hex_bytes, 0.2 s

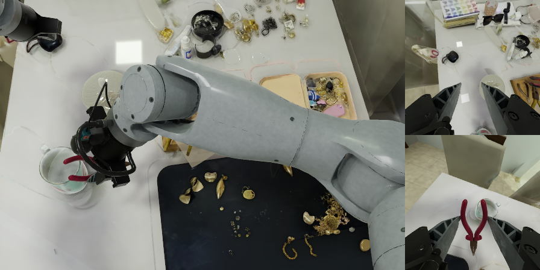R -210 654 248, -63 77 -13, -38 -16 91, 49. L -327 640 524, 5 91 42, 99 0 -11, 39. Camera 830, 0 90 43, 100 0 0

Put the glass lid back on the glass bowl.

8FB8FE84676A912901E948028128037E78057EF835
